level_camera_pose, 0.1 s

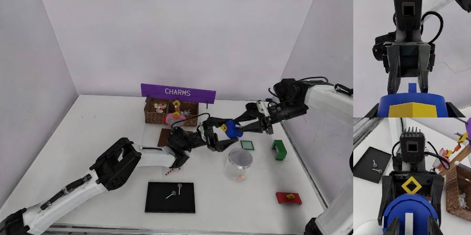R 222 463 482, -87 50 3, -16 -33 93, 30. L 201 490 487, 87 -49 -8, 11 35 -93, 68. Camera 691, 1 67 75, 100 -2 0
R555616370413550503484467593030 L550623372587451492511535407068

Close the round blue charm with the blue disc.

R562609370414550504485466593029 L550623373587451492511535407055
